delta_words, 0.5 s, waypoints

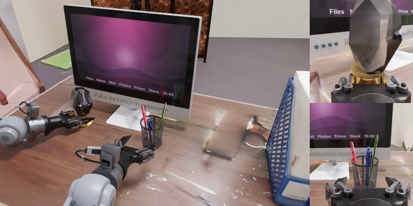R -41 549 606, 36 24 90, 93 0 -37, 89. L -275 616 826, 75 25 61, 63 0 -78, 44. Camera 637, 0 55 83, 100 0 0

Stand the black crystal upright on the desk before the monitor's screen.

R tipaway 0 open 1 L right 2 away 1 tipright 1 close 39
